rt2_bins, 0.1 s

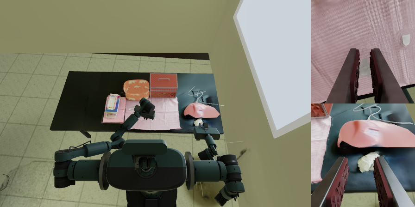R 340 -363 178, 79 0 -61, -2 -100 -3, 21. L 447 44 42, -1 -2 -100, -34 -94 2, 9. Camera -102 -40 1308, 48 0 -88, 1 -100 0

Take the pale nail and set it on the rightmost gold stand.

0 128 128 129 127 127 128 193 128 127 129 128 128 134 244
